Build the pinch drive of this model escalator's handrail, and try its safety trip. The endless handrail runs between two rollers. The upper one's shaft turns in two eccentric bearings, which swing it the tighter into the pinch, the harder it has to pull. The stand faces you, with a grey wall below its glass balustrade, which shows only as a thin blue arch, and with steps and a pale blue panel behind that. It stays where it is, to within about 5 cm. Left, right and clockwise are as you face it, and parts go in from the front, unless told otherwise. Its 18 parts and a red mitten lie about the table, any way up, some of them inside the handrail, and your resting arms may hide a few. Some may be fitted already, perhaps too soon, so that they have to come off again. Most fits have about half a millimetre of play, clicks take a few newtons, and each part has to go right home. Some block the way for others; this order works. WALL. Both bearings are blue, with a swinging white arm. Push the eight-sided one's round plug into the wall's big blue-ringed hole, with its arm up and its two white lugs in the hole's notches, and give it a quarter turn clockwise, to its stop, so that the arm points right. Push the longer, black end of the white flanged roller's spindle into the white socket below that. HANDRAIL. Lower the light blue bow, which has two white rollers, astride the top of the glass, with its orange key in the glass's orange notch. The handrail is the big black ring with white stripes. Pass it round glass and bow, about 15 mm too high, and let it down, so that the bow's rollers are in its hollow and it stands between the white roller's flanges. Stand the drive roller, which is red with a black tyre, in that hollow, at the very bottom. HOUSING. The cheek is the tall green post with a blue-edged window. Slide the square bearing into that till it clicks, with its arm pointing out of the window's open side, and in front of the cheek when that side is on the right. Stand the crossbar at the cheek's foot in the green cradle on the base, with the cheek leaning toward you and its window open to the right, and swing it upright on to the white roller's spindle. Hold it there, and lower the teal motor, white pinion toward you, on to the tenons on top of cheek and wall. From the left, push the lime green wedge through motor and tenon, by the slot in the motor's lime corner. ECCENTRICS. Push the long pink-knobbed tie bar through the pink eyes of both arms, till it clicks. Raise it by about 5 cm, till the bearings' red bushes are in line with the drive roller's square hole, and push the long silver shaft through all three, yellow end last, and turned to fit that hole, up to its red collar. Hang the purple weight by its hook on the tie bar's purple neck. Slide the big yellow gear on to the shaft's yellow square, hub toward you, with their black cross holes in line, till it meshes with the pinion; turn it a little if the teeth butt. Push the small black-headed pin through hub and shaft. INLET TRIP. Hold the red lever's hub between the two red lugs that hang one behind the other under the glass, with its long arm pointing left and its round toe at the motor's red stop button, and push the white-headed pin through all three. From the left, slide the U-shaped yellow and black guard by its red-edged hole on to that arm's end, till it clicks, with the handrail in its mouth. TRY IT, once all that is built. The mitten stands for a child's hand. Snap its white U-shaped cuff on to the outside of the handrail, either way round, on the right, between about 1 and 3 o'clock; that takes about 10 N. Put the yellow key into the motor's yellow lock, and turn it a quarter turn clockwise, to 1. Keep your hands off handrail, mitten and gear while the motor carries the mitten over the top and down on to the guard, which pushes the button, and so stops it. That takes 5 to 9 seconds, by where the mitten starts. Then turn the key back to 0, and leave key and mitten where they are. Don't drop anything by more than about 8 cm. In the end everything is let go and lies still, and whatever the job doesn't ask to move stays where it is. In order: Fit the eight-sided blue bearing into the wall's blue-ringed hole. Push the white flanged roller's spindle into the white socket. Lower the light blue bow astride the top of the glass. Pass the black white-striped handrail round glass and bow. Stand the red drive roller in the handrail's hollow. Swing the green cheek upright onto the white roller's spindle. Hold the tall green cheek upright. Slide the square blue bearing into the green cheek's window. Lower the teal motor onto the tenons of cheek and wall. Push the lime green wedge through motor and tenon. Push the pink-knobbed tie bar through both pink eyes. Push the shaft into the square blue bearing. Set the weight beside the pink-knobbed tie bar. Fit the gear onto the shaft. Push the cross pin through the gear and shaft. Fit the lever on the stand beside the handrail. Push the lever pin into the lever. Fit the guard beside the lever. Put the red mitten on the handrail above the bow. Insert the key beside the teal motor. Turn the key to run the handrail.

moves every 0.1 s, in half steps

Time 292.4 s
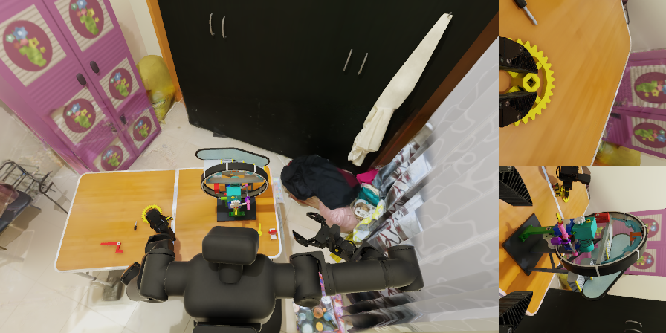C558 R557801362427526563565500576105e620717291 L363877401442550564574500567024e397792294

L500500500500500500477
L500500500500500500477
L500500500500500500477
L500492498
L503484496
L515464484
